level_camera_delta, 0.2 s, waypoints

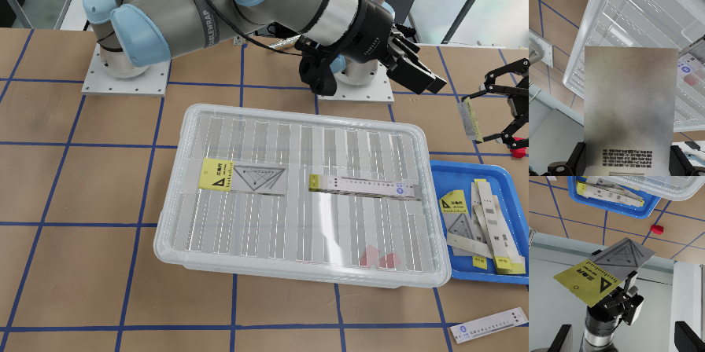R 268 354 393, 90 45 1, -10 19 98, 87. L 392 453 382, -83 56 -3, 33 45 -83, 73. Camera 830, 5 87 49, 100 -6 0

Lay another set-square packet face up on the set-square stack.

R508504504521509497501 L449497515439530526488
